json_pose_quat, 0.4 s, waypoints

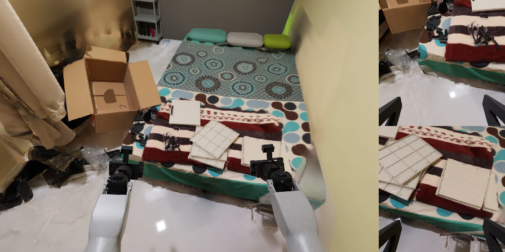R 589 -293 368, 78 -9 -62, 0 -99 14, 89. L 591 306 371, 77 10 -63, -1 -99 -17, 89. Base. Camera 159 63 1110, 66 -3 -75, -3 -100 1
{"right": {"position": [0.589, -0.293, 0.368], "rotation": [0.066, 0.901, 0.030, 0.428], "gripper": 0.089}, "left": {"position": [0.591, 0.306, 0.371], "rotation": [0.072, -0.902, 0.041, -0.424], "gripper": 0.089}, "base": [0.000, 0.000, 0.000]}

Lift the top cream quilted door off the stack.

{"base": [0.020, -0.001, 0.000]}
